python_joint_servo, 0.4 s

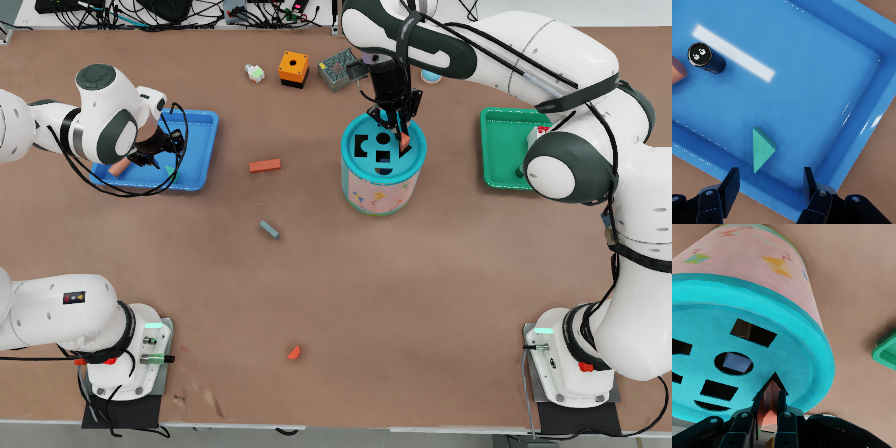R joints 32 47 12 -57 0 69 16, 436 -127 223, -50 -28 -82, 47 -89 2, 16. L joints 9 -1 -17 -152 7 155 -40, 439 476 95, 8 4 -100, 43 -90 0, 60. Camera -98 3 1024, 36 2 -93, 1 -100 -2
right.servo_j([0.560, 0.814, 0.206, -0.988, 0.003, 1.206, 0.281])
right.gripper.move(0.016)
left.servo_j([0.153, -0.019, -0.301, -2.656, 0.122, 2.705, -0.700])
left.gripper.move(0.060)

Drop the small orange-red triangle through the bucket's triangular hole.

right.servo_j([0.556, 0.814, 0.210, -0.989, 0.003, 1.206, 0.281])
right.gripper.move(0.000)
left.servo_j([0.172, -0.036, -0.297, -2.693, 0.135, 2.736, -0.709])
